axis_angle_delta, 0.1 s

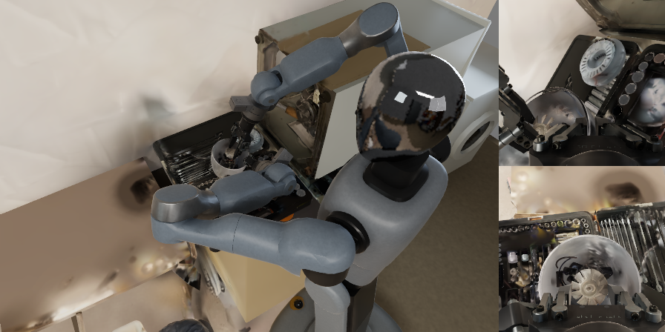R 528 -23 221, 25 28 -93, 89 -44 11, 47. L 496 -60 171, 77 -31 -55, -63 -36 -69, 12. Camera -125 568 1133, 46 -48 -75, -72 -69 0

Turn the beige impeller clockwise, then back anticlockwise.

right position: -0.1 0.0 0.1; rotation: 0.23 0.27 -0.94 13.4; gripper: 4.2
left position: 0.5 -0.2 -0.1; rotation: -0.22 -0.35 0.91 3.8; gripper: 0.0
